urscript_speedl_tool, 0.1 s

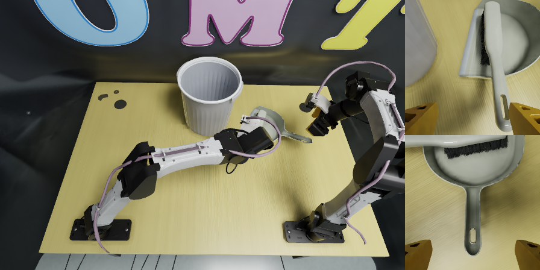R 419 696 500, -40 89 22, 51 1 86, 70. L 166 730 444, 25 67 69, 94 1 -35, 60. Camera 882, 2 85 53, 100 -2 0

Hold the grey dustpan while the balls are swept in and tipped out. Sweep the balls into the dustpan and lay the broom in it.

speedl(in_tool([0.000, 0.000, 0.000, 0.00, 0.00, 0.00]), a=5) # right
rq_move(64) # right
speedl(in_tool([0.007, -0.015, -0.031, 0.00, 0.00, 0.00]), a=5) # left
rq_move(92) # left
